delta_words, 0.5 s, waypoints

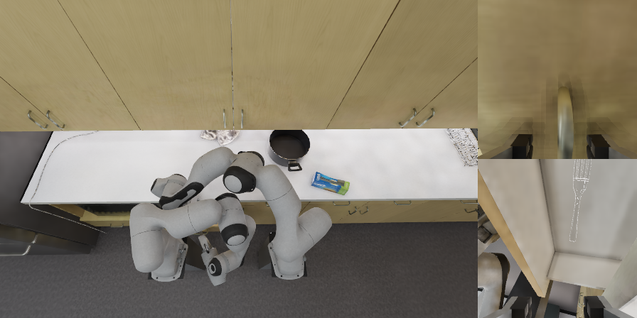R -207 1210 354, 70 68 -21, 7 23 97, 40. L -209 1343 250, -43 0 90, 0 100 0, 40. Camera 1230, 0 88 48, 100 -1 0

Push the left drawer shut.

R right 97 up 42 away 32 tipnear 6 cw 6 tipleft 7 open 2 L right 0 tipaway 0 open 1
